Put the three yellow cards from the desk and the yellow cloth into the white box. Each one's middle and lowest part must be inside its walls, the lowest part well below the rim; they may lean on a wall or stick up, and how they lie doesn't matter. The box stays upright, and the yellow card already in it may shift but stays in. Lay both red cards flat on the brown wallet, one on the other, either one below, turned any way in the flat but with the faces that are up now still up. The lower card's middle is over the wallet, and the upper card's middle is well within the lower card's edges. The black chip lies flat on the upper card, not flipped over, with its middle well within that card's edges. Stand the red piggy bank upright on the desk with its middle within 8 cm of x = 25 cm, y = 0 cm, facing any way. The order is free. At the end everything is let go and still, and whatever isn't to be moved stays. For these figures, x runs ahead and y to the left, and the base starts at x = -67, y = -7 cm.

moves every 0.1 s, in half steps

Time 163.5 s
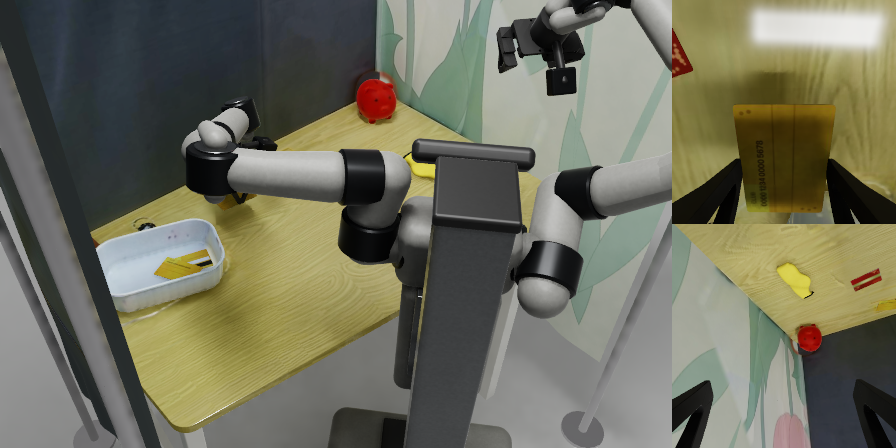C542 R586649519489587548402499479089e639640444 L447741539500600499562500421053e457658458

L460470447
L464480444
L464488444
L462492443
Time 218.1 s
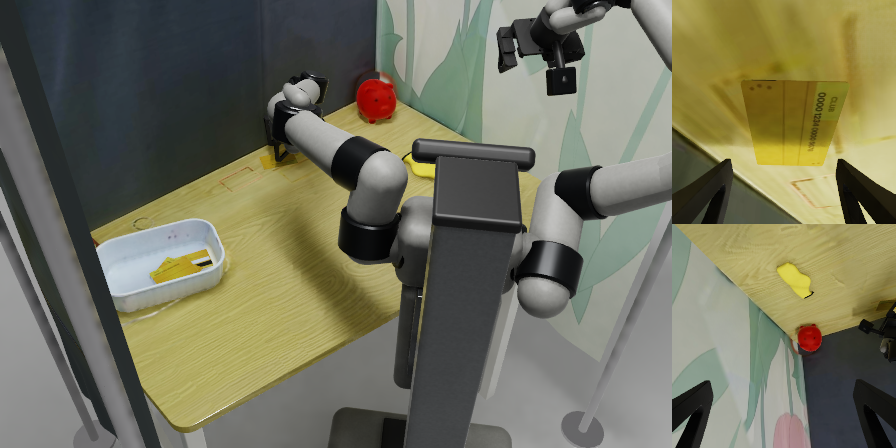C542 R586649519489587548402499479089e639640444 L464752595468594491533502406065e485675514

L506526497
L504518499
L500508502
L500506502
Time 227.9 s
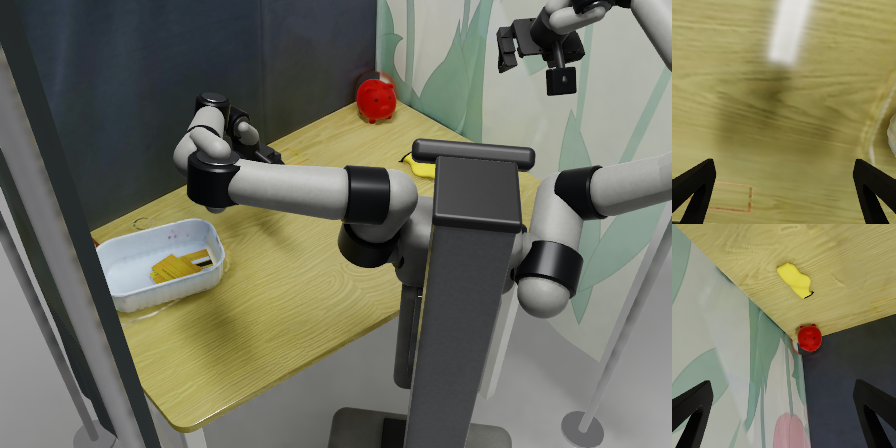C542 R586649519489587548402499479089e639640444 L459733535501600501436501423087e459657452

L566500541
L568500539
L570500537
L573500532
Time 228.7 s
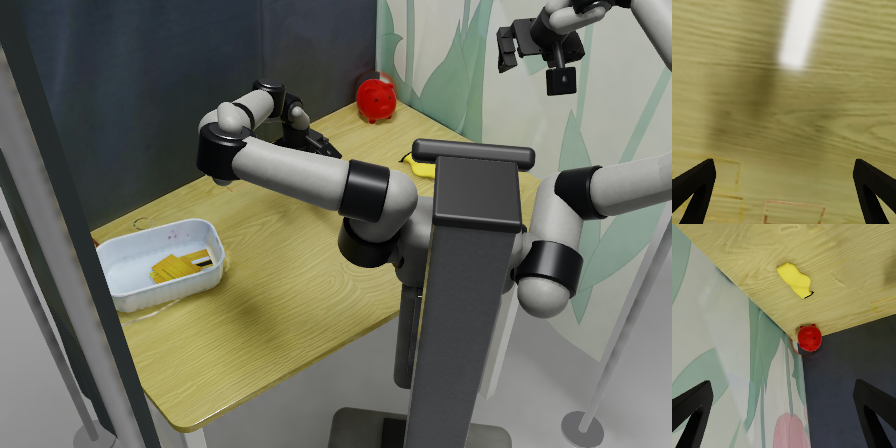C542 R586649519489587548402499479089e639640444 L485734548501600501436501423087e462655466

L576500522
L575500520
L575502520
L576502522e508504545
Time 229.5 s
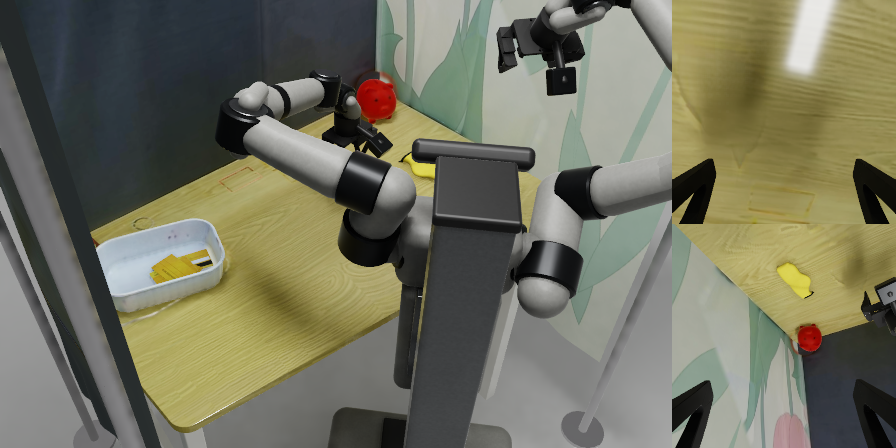C542 R586649519489587548402499479089e639640444 L512734558501600501435502424087e467655483

L576500522
L573502518
L570502521
L570502522
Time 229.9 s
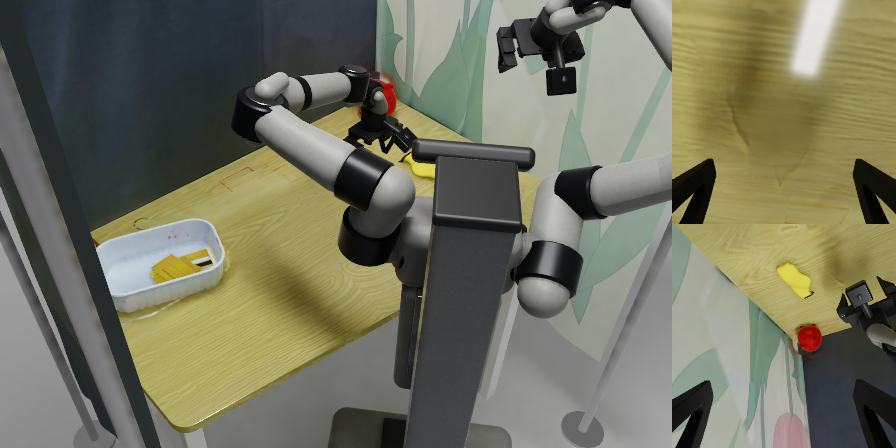C542 R586649519489587548402499479089e639640444 L526734563501600501435502424087e473656492

L572502520
L572504520
L572502520
L572502520
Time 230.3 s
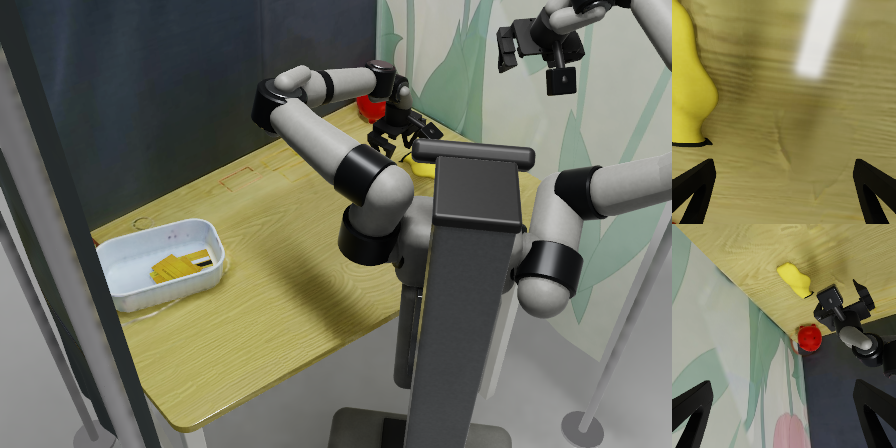C542 R586649519489587548402499479089e639640444 L537734567501600501435502424087e479657500

L571502518
L571504518
L571504518
L546502508
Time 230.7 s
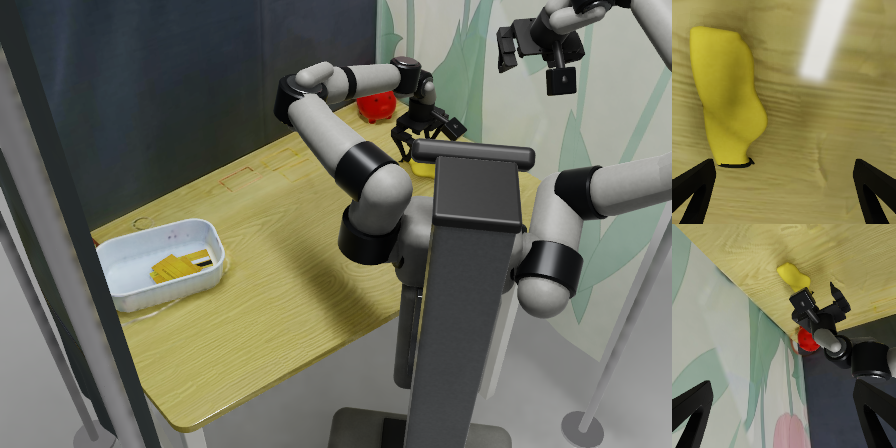C542 R586649519489587548402499479089e639640444 L551734572501600501435502424087e488660509

L539502507
L538502511e525518523
L540502514
L529504504
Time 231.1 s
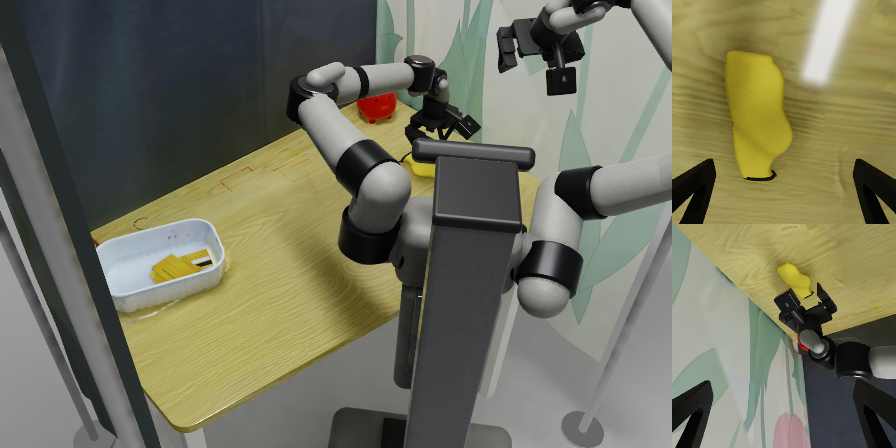C542 R586649519489587548402499479089e639640444 L559734574502600500434502425087e493663513

L519508505
L515508508
L517510506
L516510502
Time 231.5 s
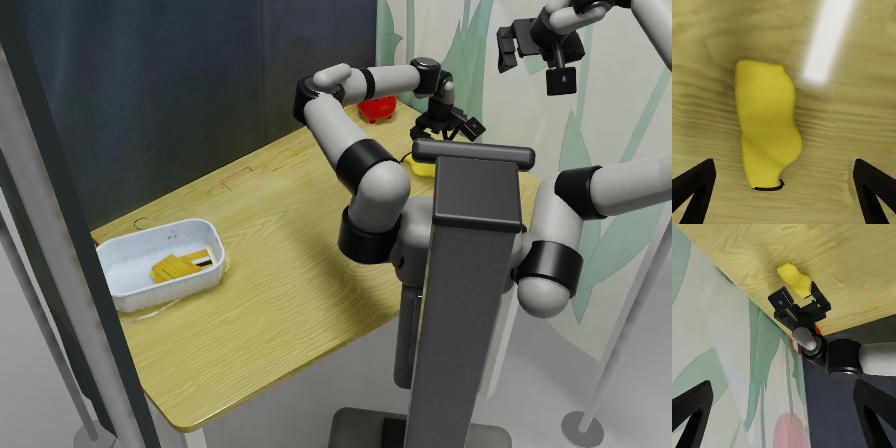C542 R586649519489587548402499479089e639640444 L562736575502600500434501425087e496664515

L513506504
L509506505
L509504505
L510504503
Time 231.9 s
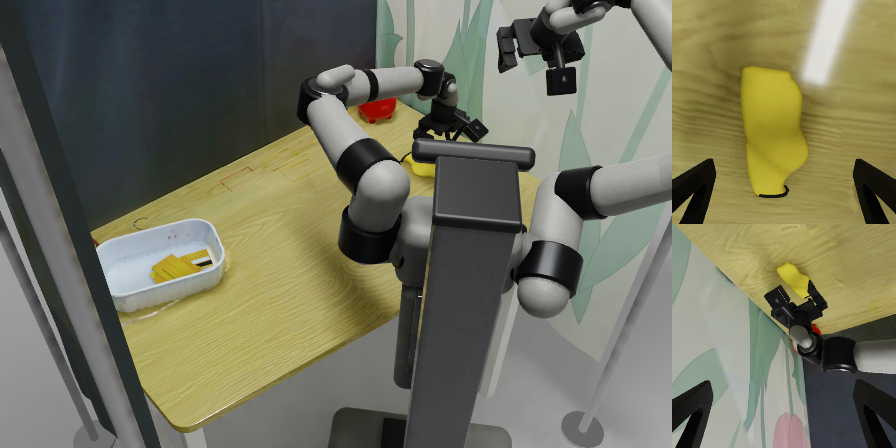C542 R586649519489587548402499479089e639640444 L564738576501600499434501425087e497665516

L511504505
L506502503
hold
hold
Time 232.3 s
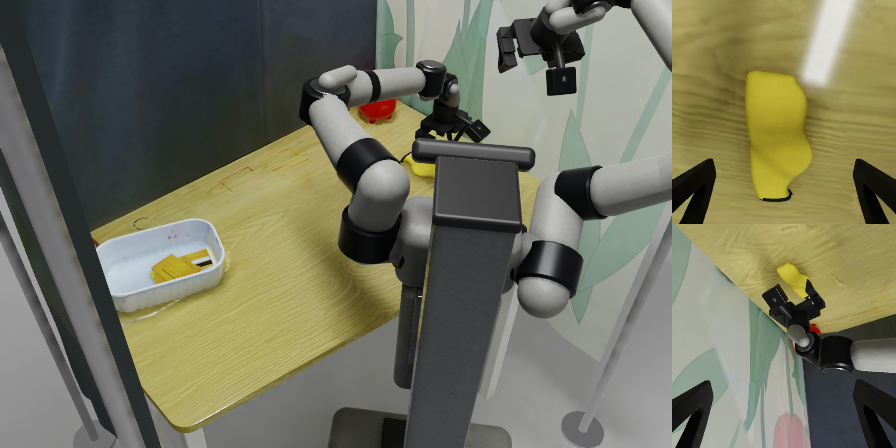C542 R586649519489587548402499479089e639640444 L565738576501600499434501425087e498666516

hold
hold
hold
hold
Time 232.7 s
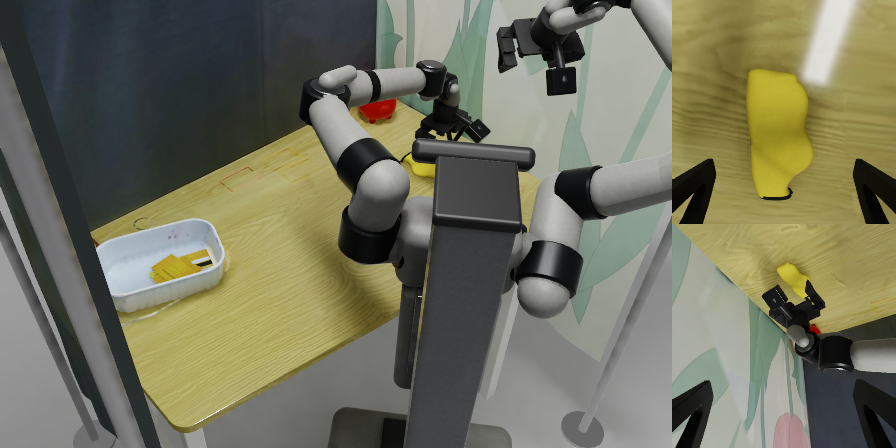C542 R586649519489587548402499479089e639640444 L565738576501600500435501424087e498666517

hold
L499526506502502502500
L498552512
L496570513500504502500
L493572511498506502500
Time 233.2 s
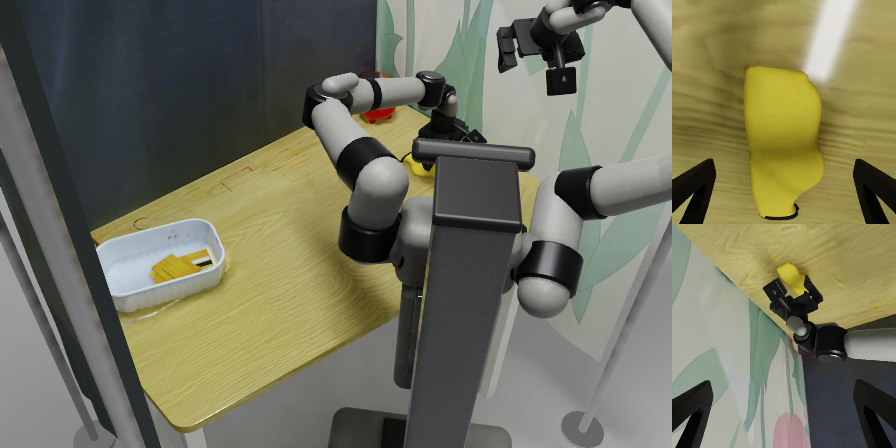C542 R586649519489587548402499479089e639640444 L564747579500600501434501425087e500671519

L499556506
L502546500
L504530497
L502518498
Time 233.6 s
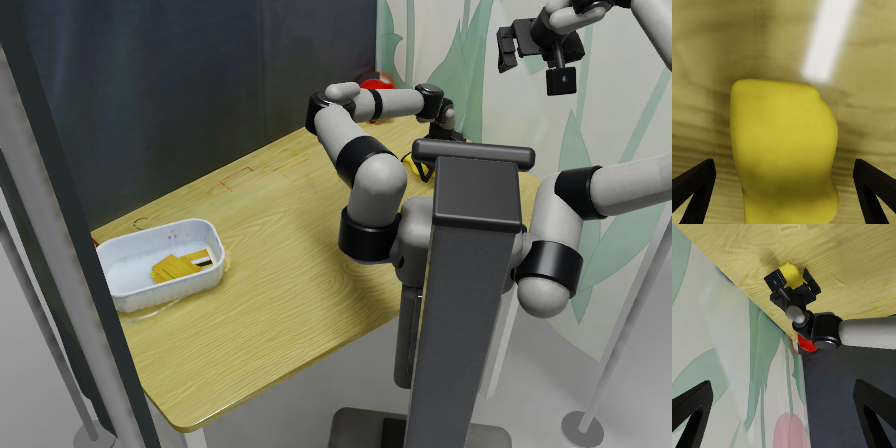C542 R586649519489587548402499479089e639640444 L564755579500600501433500426087e501675520

L502510500
L500510500
L500510500
L498510498
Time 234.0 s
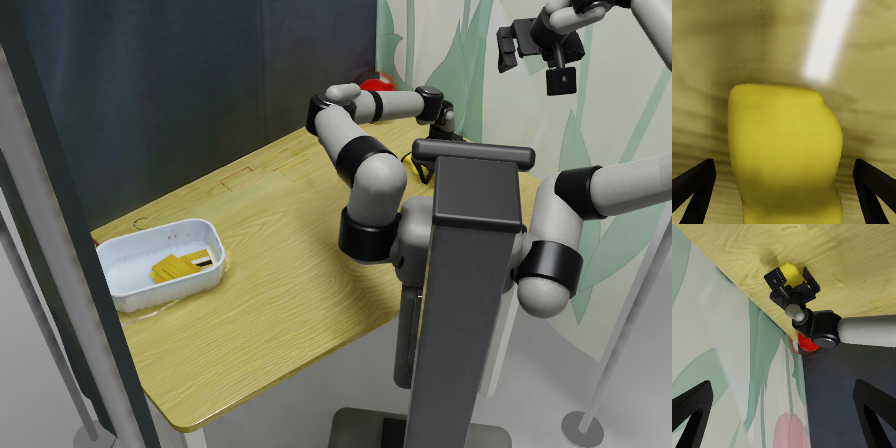C542 R586649519489587548402499479089e639640444 L564757580500600501433500426087e501676521

L500506500500502500460
L500504500500502500460
L500504498500502500467
L500504498500502500484
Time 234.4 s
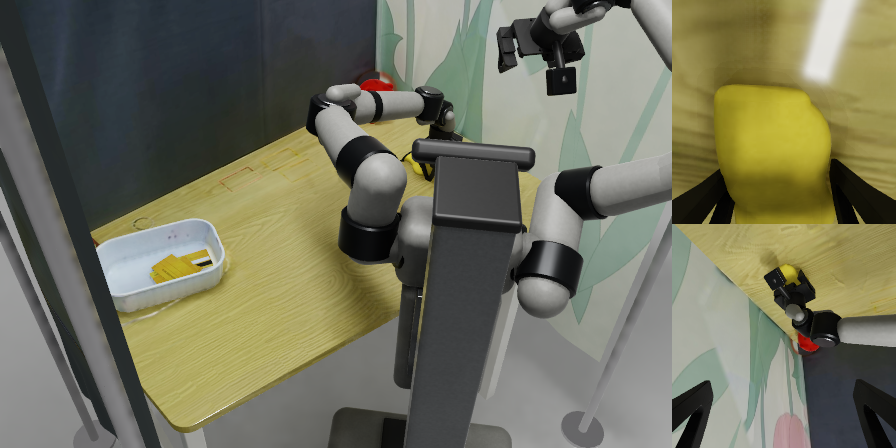C542 R586649519489587548402499479089e639640444 L564757580499600501433500426057e501676521

L500504498500502500484
L500504498500502500484
L500496498
L500486498
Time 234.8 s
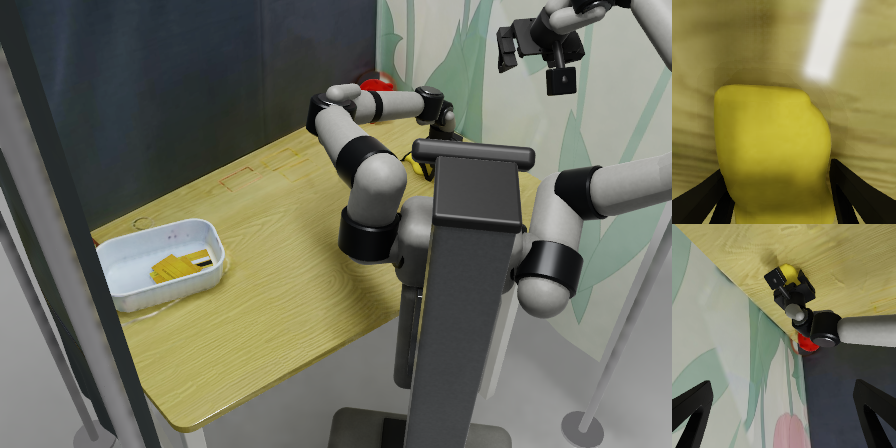C542 R586649519489587548402499479089e639640444 L564757580499600501433500426057e501675520

L500462498
L500440498
L502422498
L504416497
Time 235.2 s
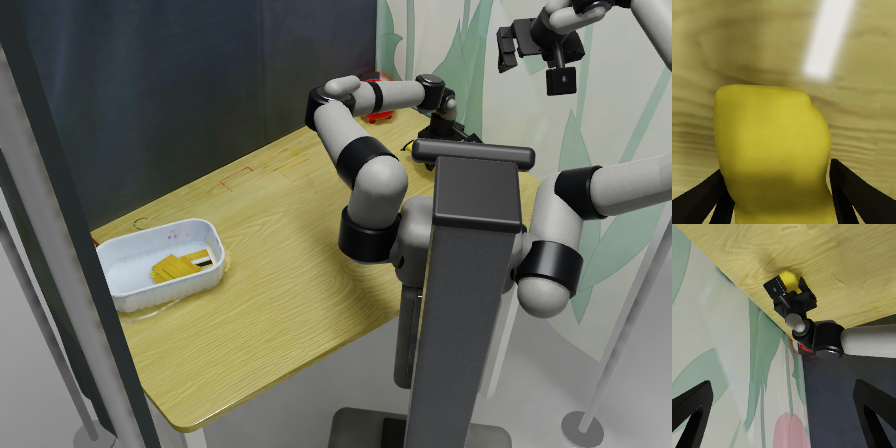C542 R586649519489587548402499479089e639640444 L564747580499600501433500426057e500671519

L501448496
L501476496
L501494494
L499496492
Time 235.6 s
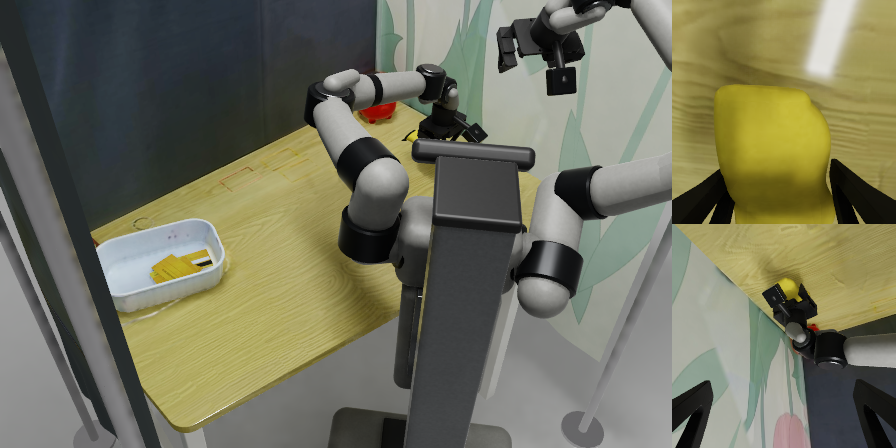C542 R586649519489587548402499479089e639640444 L564742581499600503433502426057e500669518

L501496492
L499496492
L501496496
hold
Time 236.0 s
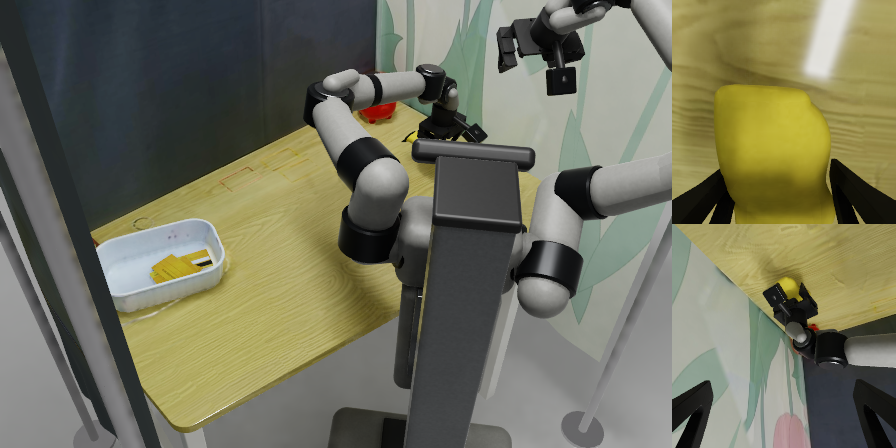C542 R586649519489587548402499479089e639640444 L564742580499600501433501426057e500669518

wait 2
L472498488500494498490
L446496477500488498490
L425494480502482500490
L421490487504482501490
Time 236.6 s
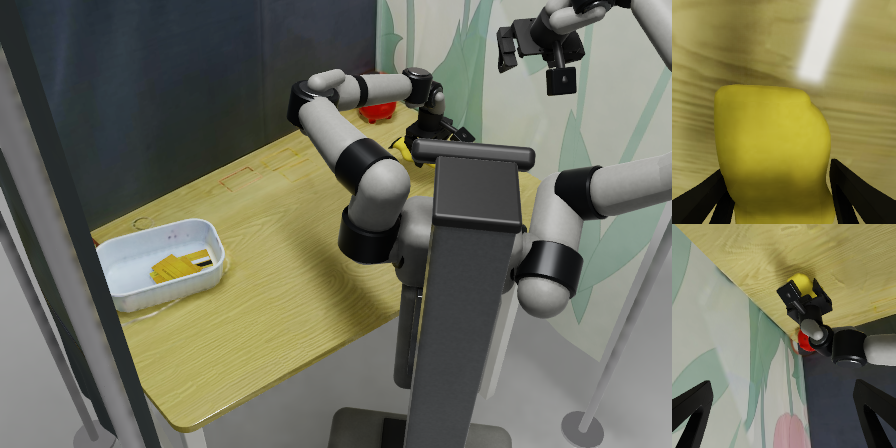C542 R586649519489587548402499479089e639640444 L556742575500600499436500423057e493666514

L427490482504484499490
L428490480502484500490
L426492480502482500490
L427492482504482499490
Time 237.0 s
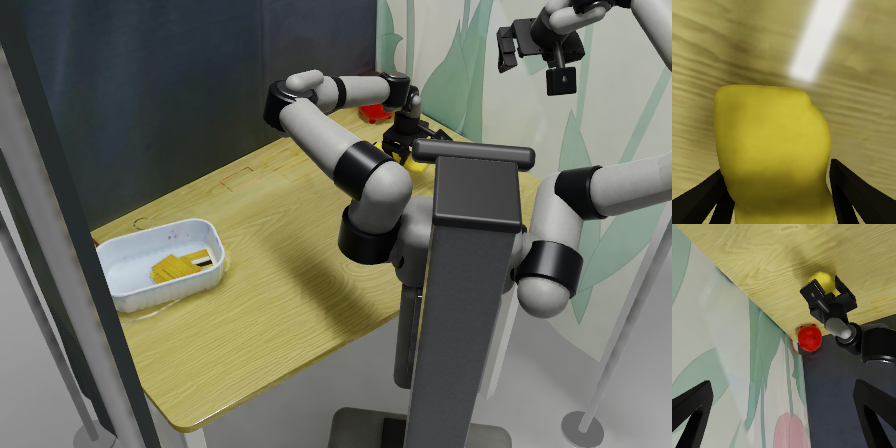C542 R586649519489587548402499479089e639640444 L541741569500600500445500417057e482661506

L428492480504482499490
L427490482502482500490
L427490482502484500490
L426492480504484501490
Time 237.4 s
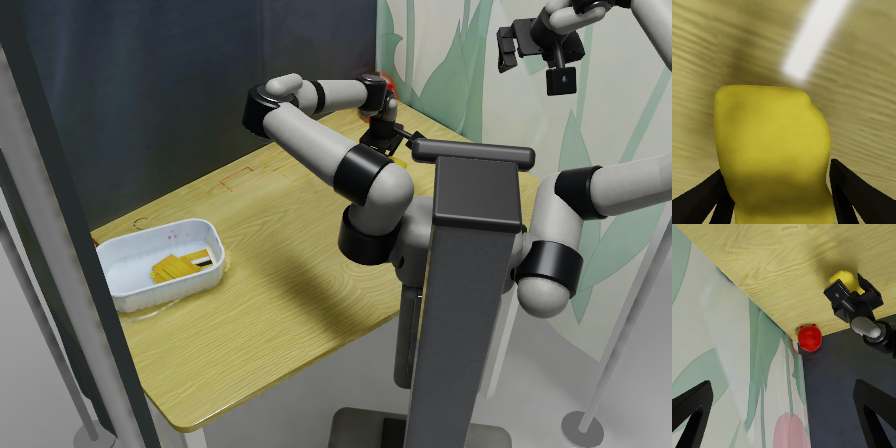C542 R586649519489587548402499479089e639640444 L527741564500600500454500411057e475658497

L428494478502484500490
L430490480502482500490
L428490480504482499490
L430492478504484499490
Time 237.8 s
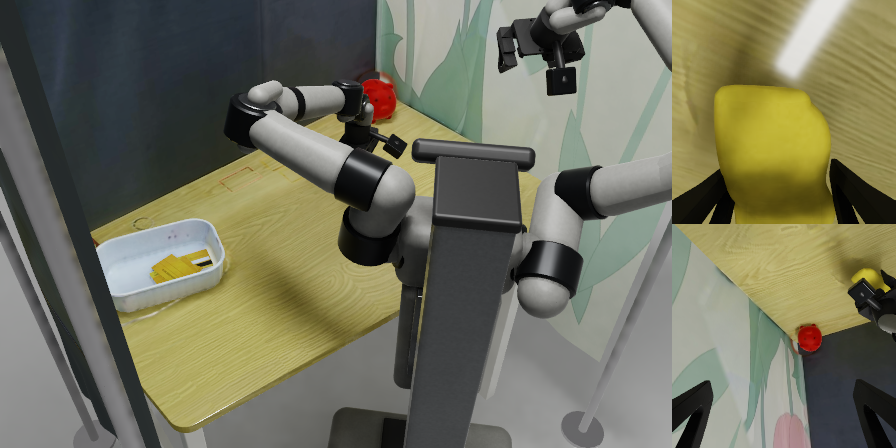C542 R586649519489587548402499479089e639640444 L513740558500600500463500407057e469656486

L428492478502484500490
L428492478502484500490
L430492478502486500490
L430492476502486502490
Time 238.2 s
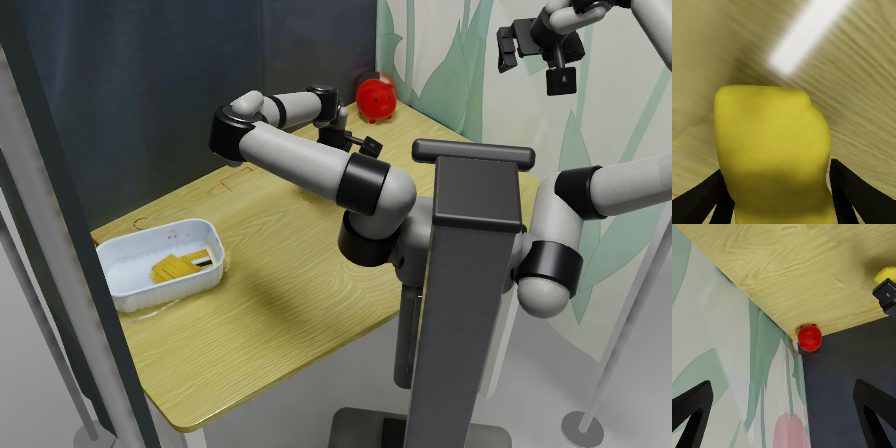C542 R586649519489587548402499479089e639640444 L499739553500600500473500404057e464656476

L428492478502486502490
L428492476502486502490
L426492476502486502490
L426492476502486502490
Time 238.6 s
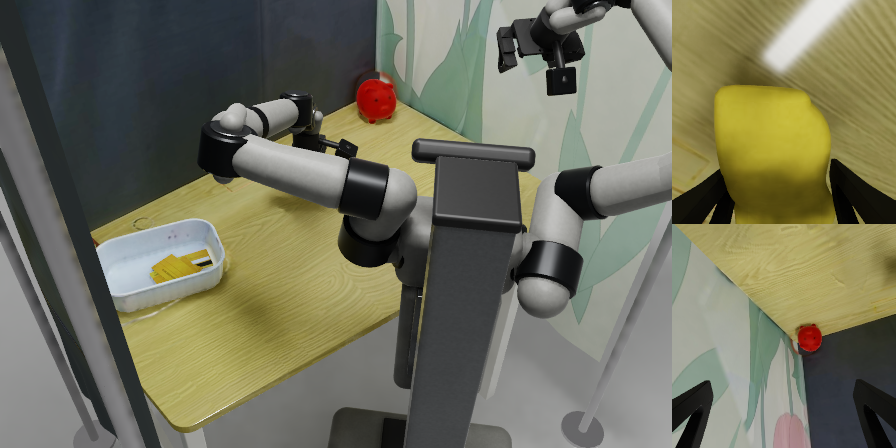C542 R586649519489587548402499479089e639640444 L486738548501600500483500402057e461656466

L426492476502486502490
L424494474502484502490
L423494472502484502490
L421492471503484504490
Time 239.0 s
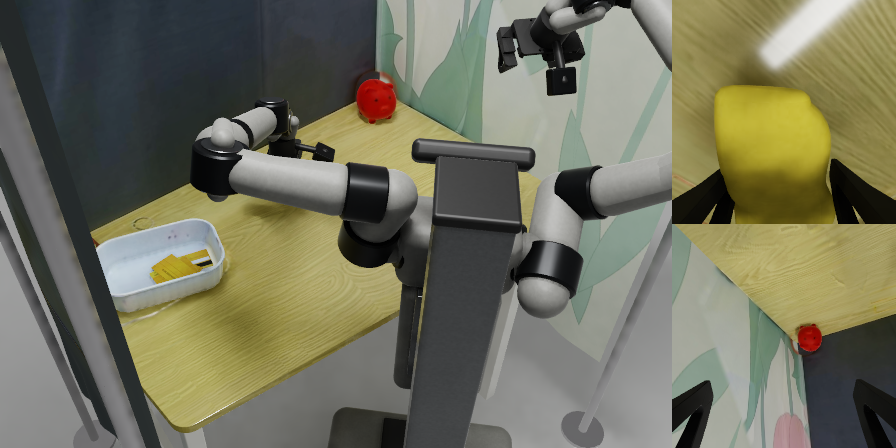C542 R586649519489587548402499479089e639640444 L474738541501600500491500400057e460657456

L423492468503484504490
L425492466500482502490
L426494462500482502490
L428494460503484504490
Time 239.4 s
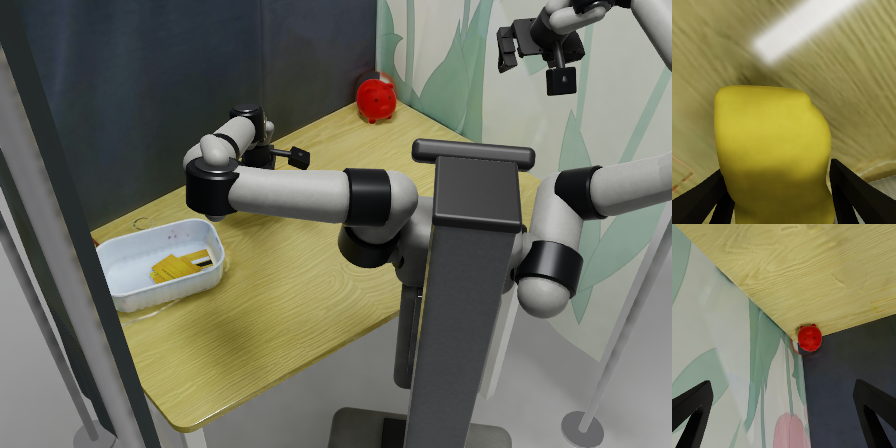C542 R586649519489587548402499479089e639640444 L461737534501600500502500400057e459659447

L429496455502484502490
L431496455500484502490
L430498451501482504490
L434498451500484502490
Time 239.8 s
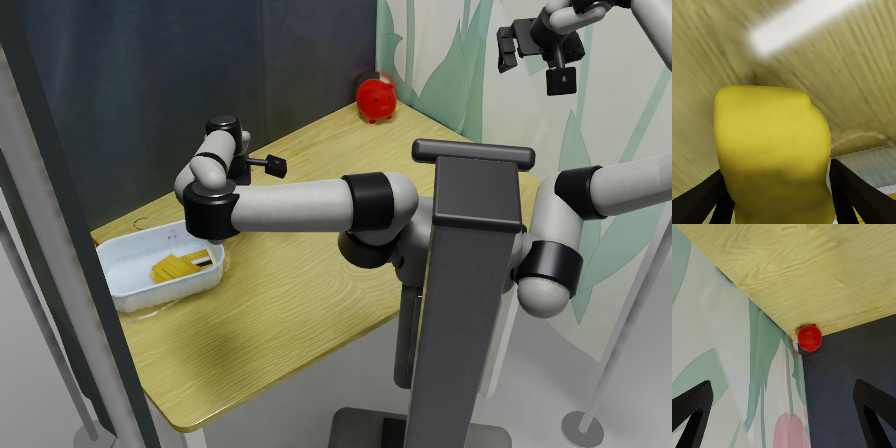C542 R586649519489587548402499479089e639640444 L451737526501600501511501401057e460661438

L436498448500484502490
L436498446501484504490
L438498446500484502490e514500460
L436498446500482502490e515496466
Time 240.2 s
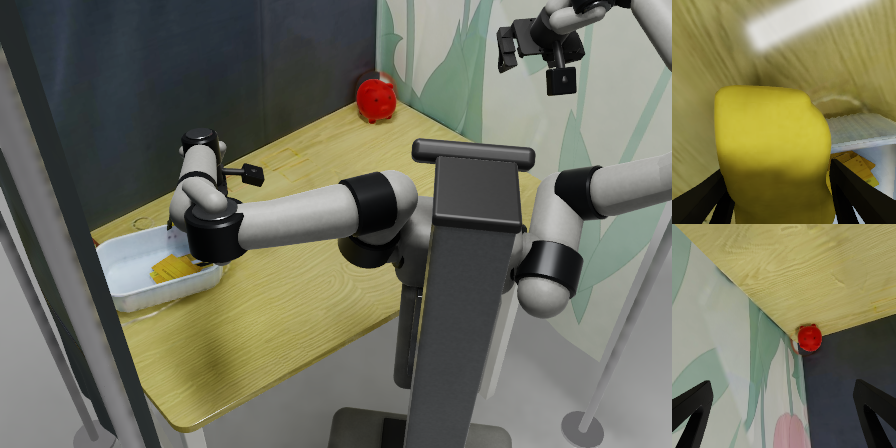C542 R586649519489587548402499479089e639640444 L439736515501600501522501402057e462664428

L437504442500482502490
L441508440500484502490
L435504442500484502490
L438506444498484502490
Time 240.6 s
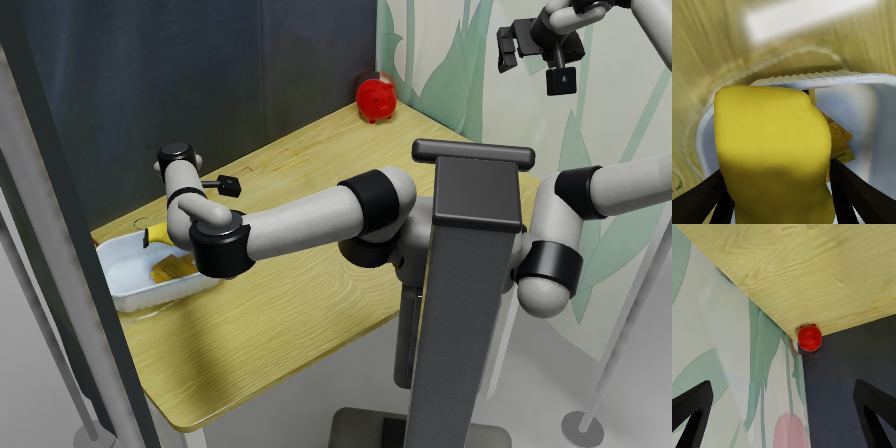C542 R586649519489587548402499479089e639640444 L429737504501600502531502405057e465664423

L447526453498486502490
L454546460498488502490
L463562469498492502490
L468564476501494504490
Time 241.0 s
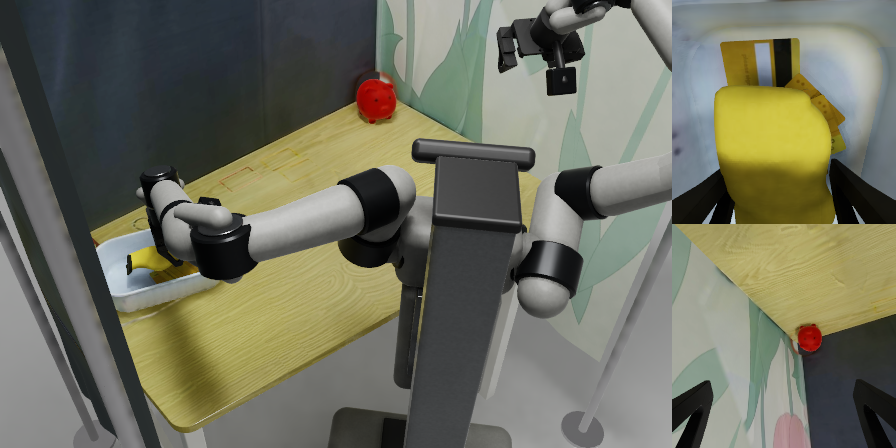C542 R586649519489587548402499479089e639640444 L421747496501600501539501408057e465665422

L482546490
L490526499e495488521
L491504507500500502515e496490517
L494500503498500500515
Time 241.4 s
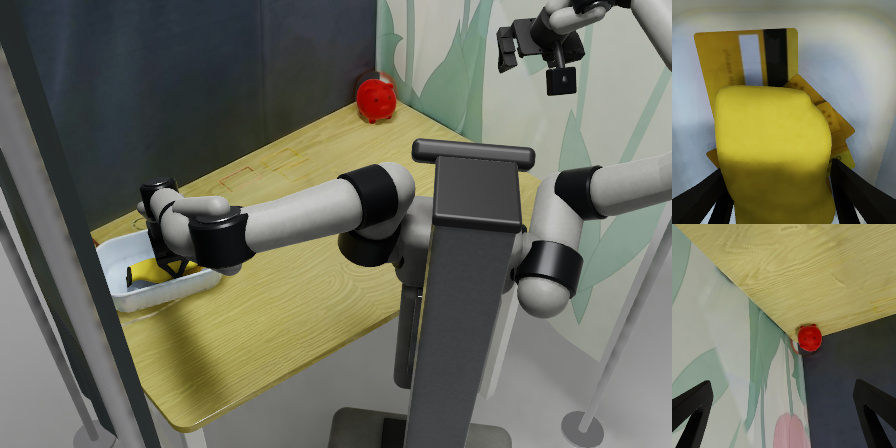C542 R586649519489587548402499479089e639640444 L420752496500600501539501408064e464663425

L492486501500498502513
L494476501
L492458501
L495450497
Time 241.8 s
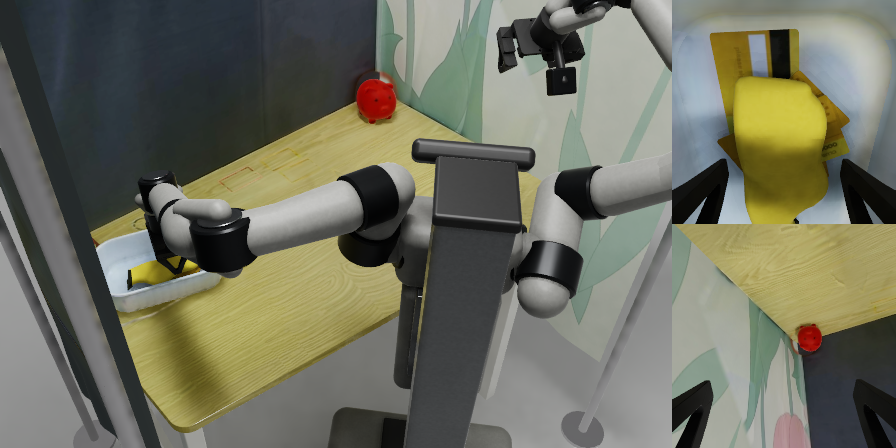C542 R586649519489587548402499479089e639640444 L421748496501600501539500408071e465664424

L492438499
L493436497
L493460497
L493488497
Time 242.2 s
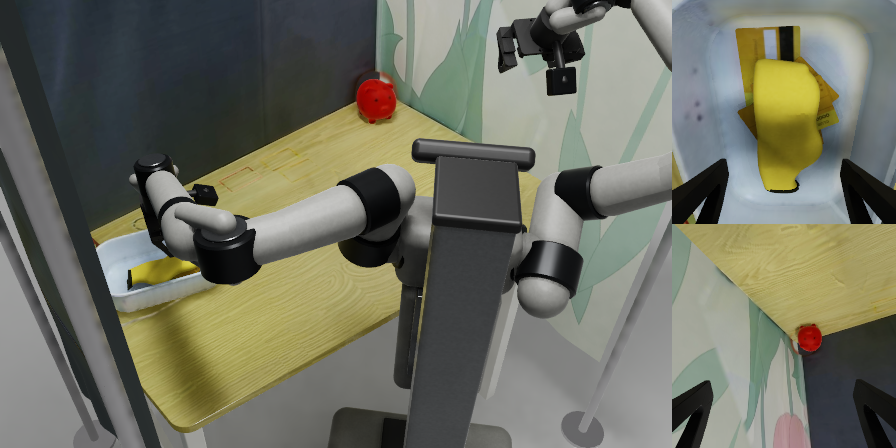C542 R586649519489587548402499479089e639640444 L420736497500600502539502408071e467664420

L495502497
L495502497
L495502497
L495502497
L496500499
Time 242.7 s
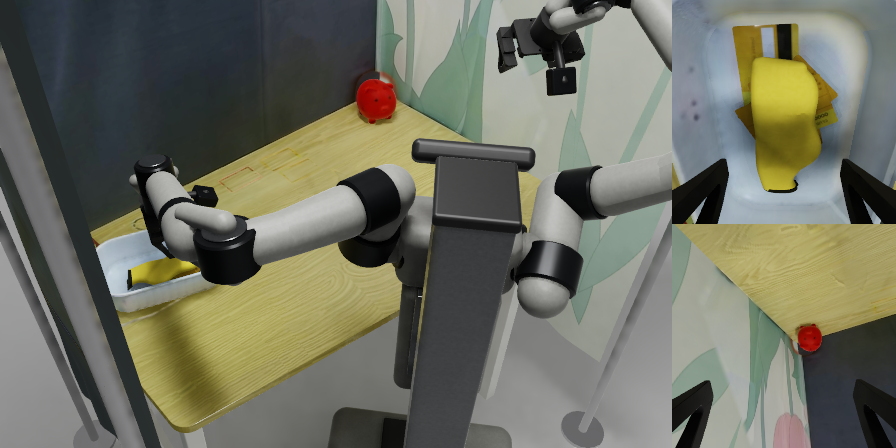C542 R586649519489587548402499479089e639640444 L420737496500600502539502408071e467664420

hold
hold
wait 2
L514498524501508504519
L527496551499516508519
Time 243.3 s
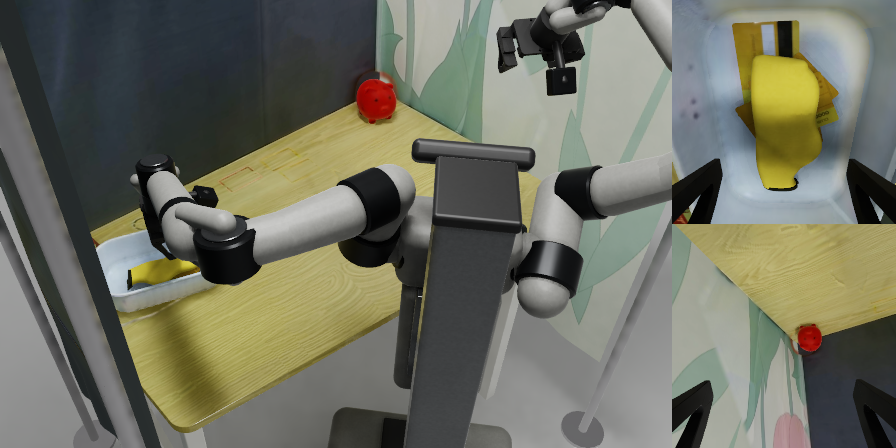C542 R586649519489587548402499479089e639640444 L420737497498600501538502407084e466664420

L542496569499522510511
L542496571501522510500
L538496567501520510500
L537496565501520510500
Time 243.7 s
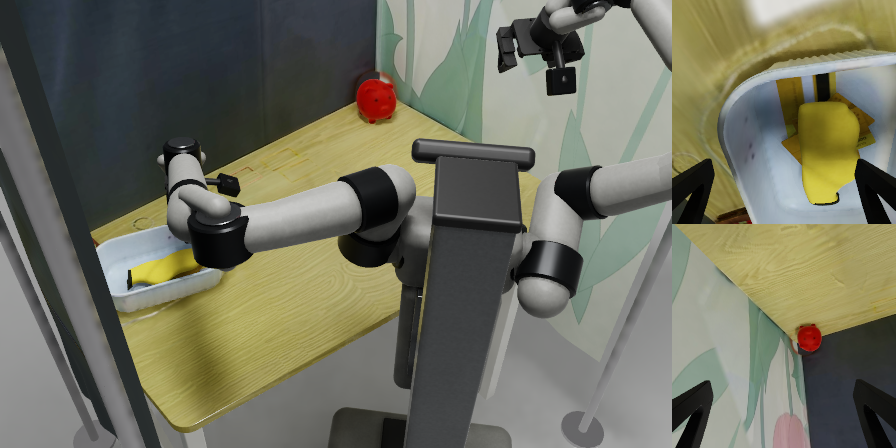C542 R586649519489587548402499479089e639640444 L428736510491600502525504403089e463663426

L540496567501520510500
L540496567501520510500
L540496567501522510500
L542496569501522510500
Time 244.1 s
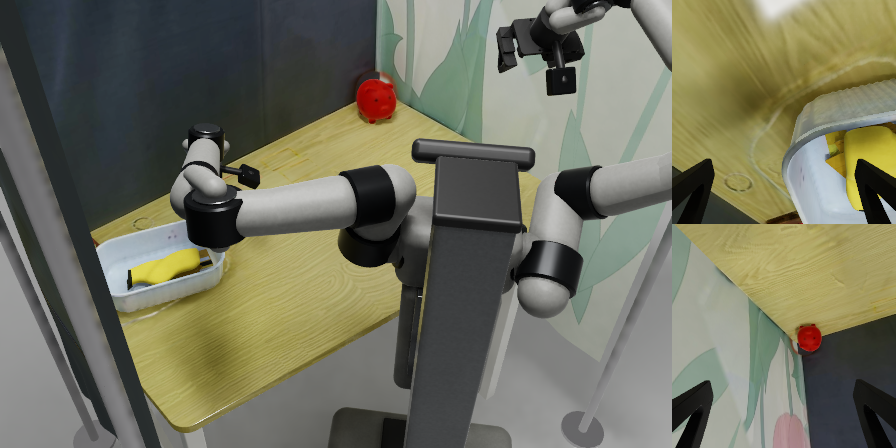C542 R586649519489587548402499479089e639640444 L435736523484599504511506401089e461661435

L540494569503520510500
L542496569503520510500
L544496567503520510500
L546496566503522510500
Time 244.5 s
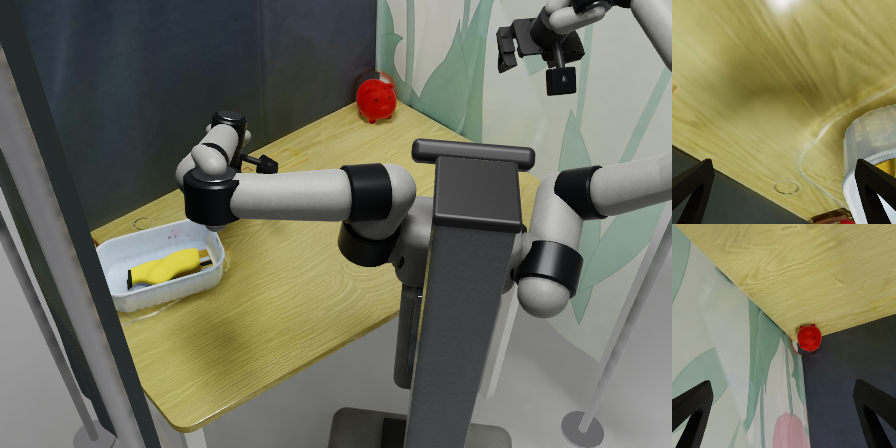C542 R586649519489587548402499479089e639640444 L441735534479597507500507400089e459659443

L548494566505522509500
L549496564505522509500
L553496561505522509500
L555496561505522509500
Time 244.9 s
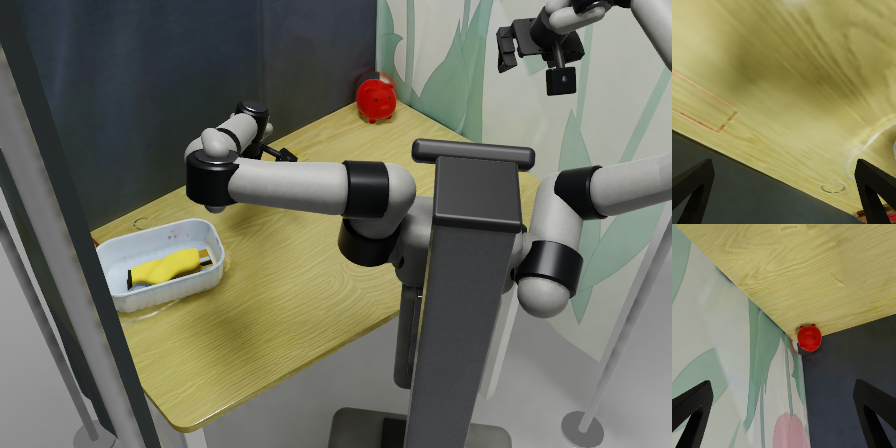C542 R586649519489587548402499479089e639640444 L449735546473595513485510402089e459658452

L557496561505522509500
L557496559507522507500
L558496556507522507500
L556496555507520509500
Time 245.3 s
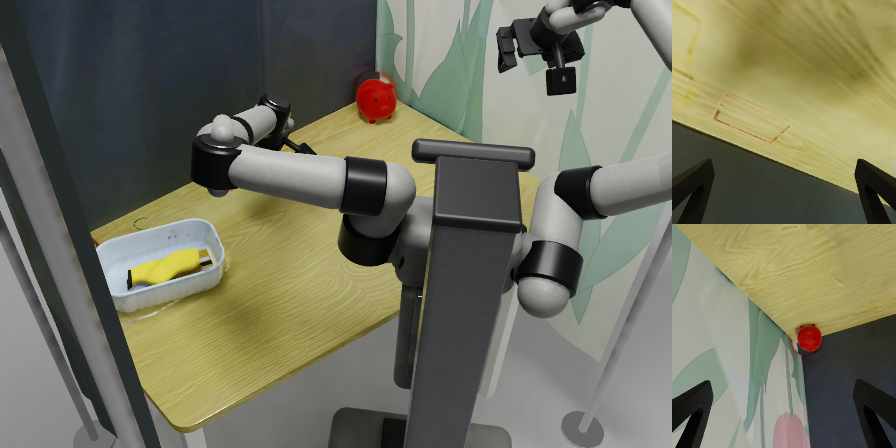C542 R586649519489587548402499479089e639640444 L460734558469592522470513406089e459657462

L558496556507522509500
L560496556507522507500
L558496556507522507500
L556496557507520507500
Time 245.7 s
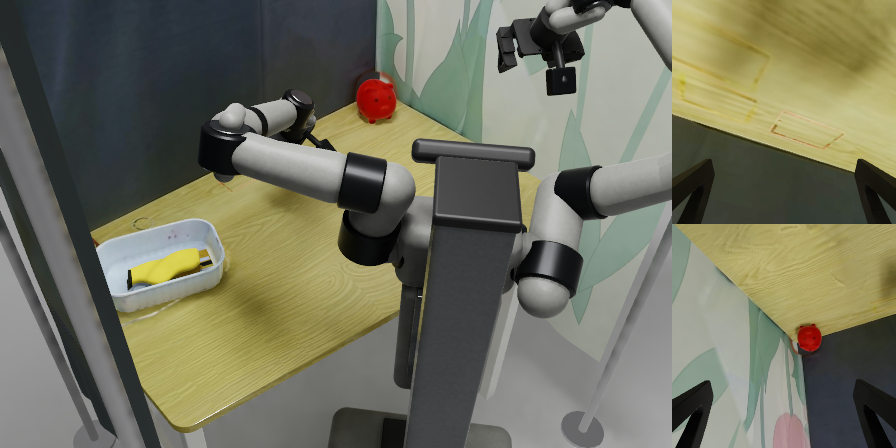C542 R586649519489587548402499479089e639640444 L471733567468590530457514411089e461657470

L552496557509518507500
L552496557509518507500
L552496555509520505500e506514546
L552496557509520505500e506516546
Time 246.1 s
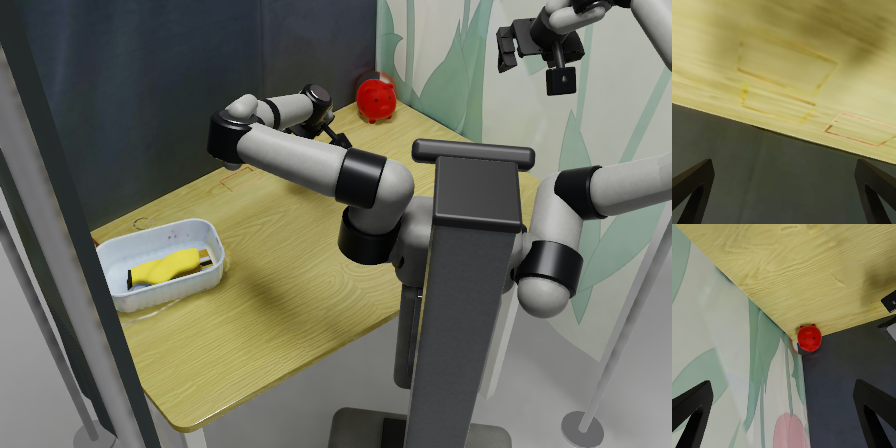C542 R586649519489587548402499479089e639640444 L482731580468585542444518419089e463659481

L552502551507520505500
L559508548505522505500
L556498555509520505500
L556496557511520505500
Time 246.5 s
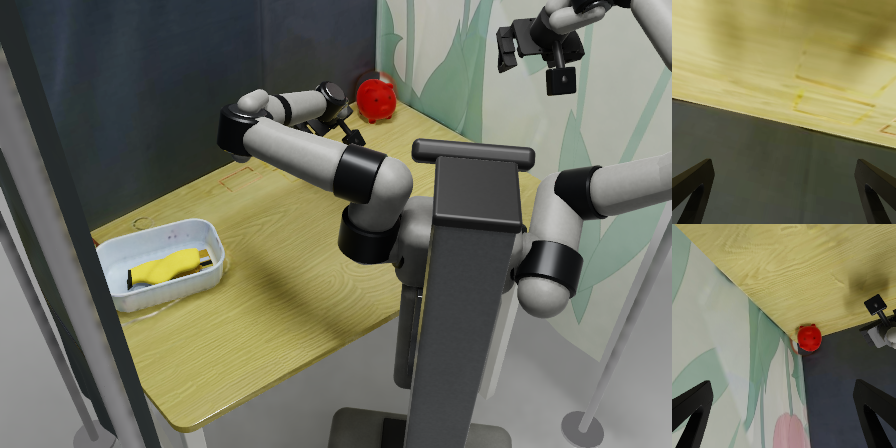C542 R586649519489587548402499479089e639640444 L492731590470581551433520428089e466661489

L556500553509520505500
L558502553506522503500
L558498554508522503500
L556498553508520503500
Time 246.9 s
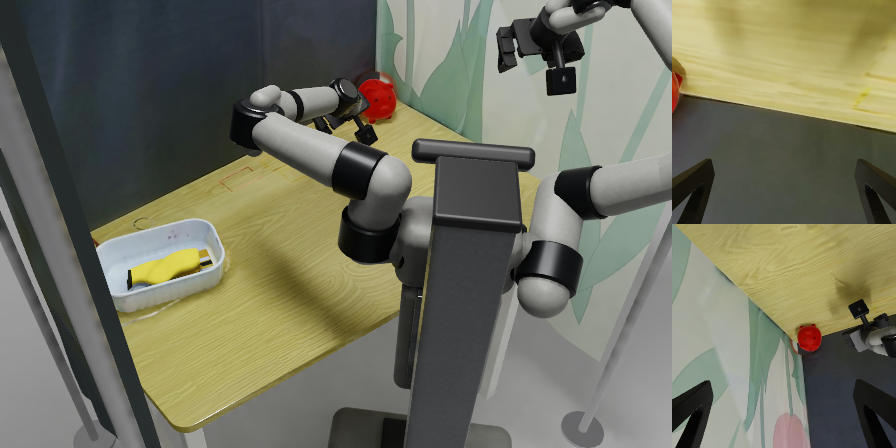C542 R586649519489587548402499479089e639640444 L502731601475576560424522440089e470664497

L558502551508520503500
L558500553508520503500
L558500553508520503500
L558498553508520501500
